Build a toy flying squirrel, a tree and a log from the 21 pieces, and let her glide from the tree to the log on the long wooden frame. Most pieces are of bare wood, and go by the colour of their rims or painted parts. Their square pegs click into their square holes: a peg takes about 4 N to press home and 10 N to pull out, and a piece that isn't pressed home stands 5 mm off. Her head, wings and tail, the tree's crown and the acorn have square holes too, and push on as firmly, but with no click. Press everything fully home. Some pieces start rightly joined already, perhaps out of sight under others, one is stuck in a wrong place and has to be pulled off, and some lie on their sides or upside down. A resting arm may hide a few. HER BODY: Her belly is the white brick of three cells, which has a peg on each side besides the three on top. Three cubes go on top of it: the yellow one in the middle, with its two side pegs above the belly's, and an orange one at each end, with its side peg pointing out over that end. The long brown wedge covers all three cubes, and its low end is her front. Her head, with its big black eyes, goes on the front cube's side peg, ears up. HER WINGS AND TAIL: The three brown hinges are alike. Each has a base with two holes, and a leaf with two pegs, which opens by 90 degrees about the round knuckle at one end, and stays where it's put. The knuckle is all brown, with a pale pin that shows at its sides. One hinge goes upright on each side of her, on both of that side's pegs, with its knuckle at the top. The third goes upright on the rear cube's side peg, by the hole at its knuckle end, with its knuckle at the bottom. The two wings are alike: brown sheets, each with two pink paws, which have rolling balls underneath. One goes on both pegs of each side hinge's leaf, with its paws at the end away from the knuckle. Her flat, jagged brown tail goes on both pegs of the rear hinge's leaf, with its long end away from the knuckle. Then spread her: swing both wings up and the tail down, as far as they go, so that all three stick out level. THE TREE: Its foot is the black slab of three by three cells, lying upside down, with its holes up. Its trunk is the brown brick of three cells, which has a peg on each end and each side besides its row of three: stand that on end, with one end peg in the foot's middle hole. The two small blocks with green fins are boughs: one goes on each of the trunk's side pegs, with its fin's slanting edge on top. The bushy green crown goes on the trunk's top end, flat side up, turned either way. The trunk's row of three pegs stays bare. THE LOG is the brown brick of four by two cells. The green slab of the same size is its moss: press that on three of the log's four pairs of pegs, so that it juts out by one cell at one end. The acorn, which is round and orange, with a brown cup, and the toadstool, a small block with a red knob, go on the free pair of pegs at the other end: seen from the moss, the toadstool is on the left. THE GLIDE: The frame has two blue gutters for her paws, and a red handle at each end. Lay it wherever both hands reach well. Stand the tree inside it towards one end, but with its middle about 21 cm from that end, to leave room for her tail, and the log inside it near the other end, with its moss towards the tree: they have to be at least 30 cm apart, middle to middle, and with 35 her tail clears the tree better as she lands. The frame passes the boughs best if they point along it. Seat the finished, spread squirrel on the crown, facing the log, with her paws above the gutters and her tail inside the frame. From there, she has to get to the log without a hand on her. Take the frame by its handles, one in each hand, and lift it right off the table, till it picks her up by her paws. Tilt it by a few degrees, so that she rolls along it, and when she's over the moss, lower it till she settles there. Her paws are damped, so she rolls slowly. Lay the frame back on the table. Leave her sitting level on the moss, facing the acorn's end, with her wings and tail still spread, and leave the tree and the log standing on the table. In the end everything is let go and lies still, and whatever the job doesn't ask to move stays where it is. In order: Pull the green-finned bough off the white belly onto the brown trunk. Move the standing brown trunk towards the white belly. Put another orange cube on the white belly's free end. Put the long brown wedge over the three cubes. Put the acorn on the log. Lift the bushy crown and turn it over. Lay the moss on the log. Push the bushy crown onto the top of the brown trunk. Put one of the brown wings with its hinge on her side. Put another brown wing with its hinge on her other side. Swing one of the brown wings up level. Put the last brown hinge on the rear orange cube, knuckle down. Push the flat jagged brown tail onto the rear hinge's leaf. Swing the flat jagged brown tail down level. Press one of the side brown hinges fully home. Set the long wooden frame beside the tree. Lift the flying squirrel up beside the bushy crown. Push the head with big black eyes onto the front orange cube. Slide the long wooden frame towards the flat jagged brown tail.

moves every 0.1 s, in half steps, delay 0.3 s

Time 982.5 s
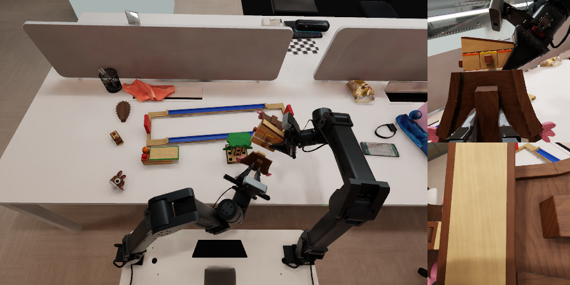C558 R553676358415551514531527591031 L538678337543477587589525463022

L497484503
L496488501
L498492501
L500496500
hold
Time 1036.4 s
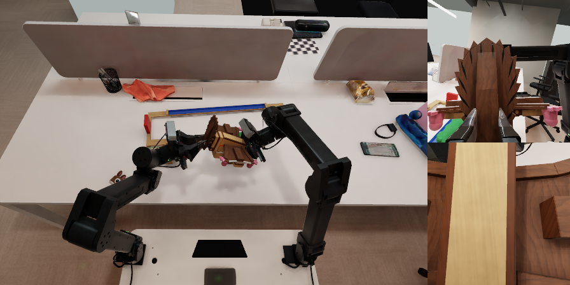C558 R517677348412537471479524595031 L494654348593474527521477405022

R495492498 L512516498493504504490
R490486495500498506490 L518524496491508505490
R484480491501496510490 L523530494487510506490
R479474488502494512490 L524536490486512509490
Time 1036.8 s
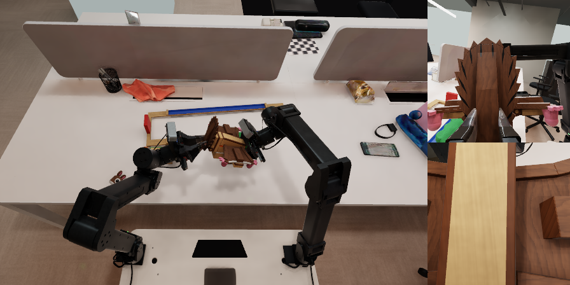C558 R518677348412538471479524595031 L495655348593474527521477405022

R475468488503494516490 L523540488482514510490
R475468488501494516490 L520540489484512510490
R476470487501494515490 L519538487484512510490
R476470487501494515490 L519538487484512510490
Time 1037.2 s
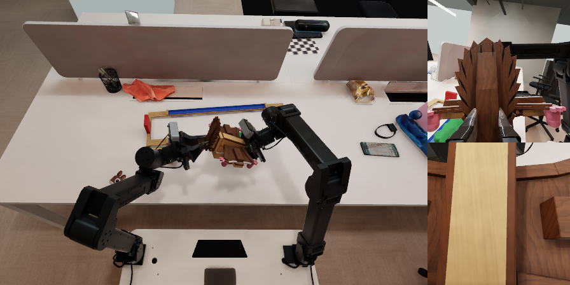C558 R518677348412538471479524595031 L496655348593475527521476405022

R475470488501494516490 L517538488484512510490
R480476490501496515490 L511528490487510506490
R485480493500498513490 L510522492491508505490
R487482494499498511490 L506518494493506504490
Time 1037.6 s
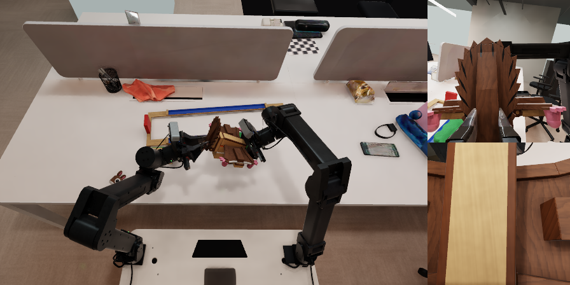C558 R518677348413539471479524595031 L496655348593475527521477405022

R490484495501498508490 L505512496494506502490
R492488496500498506490 L501508497496504501490
R491488499500498506490 L503508497
R494490500 L501504497498502501490
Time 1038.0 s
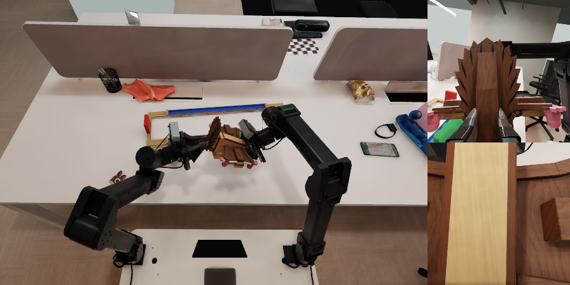C558 R518677348413539471479524595031 L496655348593475527521476405022

R498494501499500504490 L497498499500500500490
R498496501
R498496501
R498496501
